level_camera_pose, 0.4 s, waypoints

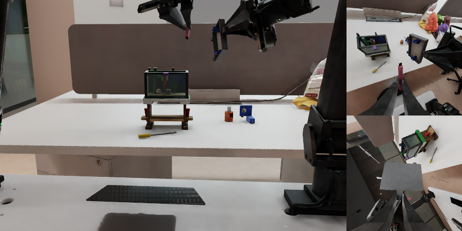R 135 -29 793, -82 34 47, 4 84 -54, 12. L 31 -38 755, 41 70 59, 91 -23 -35, 8. Camera 264, 0 23 97, 100 0 0
R534493448418534547504584446012 L508490439541570559591477465008

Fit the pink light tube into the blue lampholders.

R525487439409527532496570429000 L511489440540568561591474469000
